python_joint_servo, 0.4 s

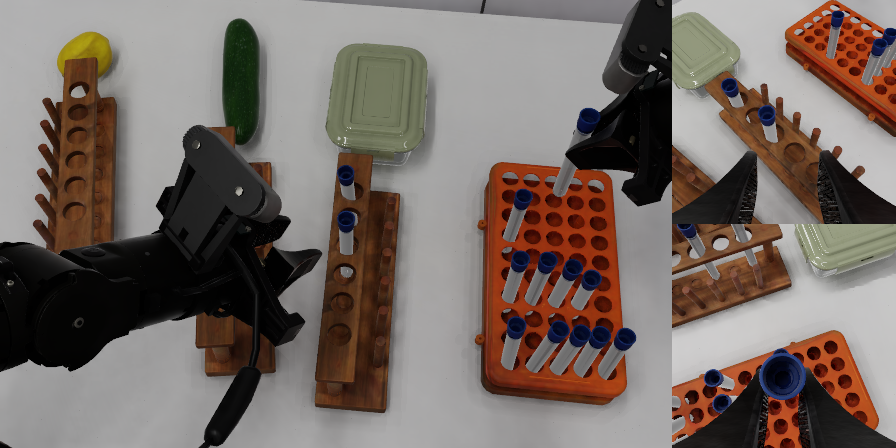R joints -7 105 -84 37 67 -83, 397 -195 209, 18 55 -82, 94 -34 -2, 12. L joints -42 84 -44 -23 3 26, 294 38 189, 55 -54 -64, -70 -71 0, 29. Camera 11 -25 739, 49 5 -87, 9 -100 0
right.servo_j([-0.124, 1.840, -1.461, 0.641, 1.165, -1.456])
right.gripper.move(0.012)
left.servo_j([-0.741, 1.462, -0.767, -0.408, 0.048, 0.453])
left.gripper.move(0.029)

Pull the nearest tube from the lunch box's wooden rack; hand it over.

right.servo_j([-0.132, 1.896, -1.370, 0.701, 1.058, -1.578])
right.gripper.move(0.000)
left.servo_j([-0.723, 1.636, -0.732, -0.001, -0.255, 0.015])
left.gripper.move(0.030)
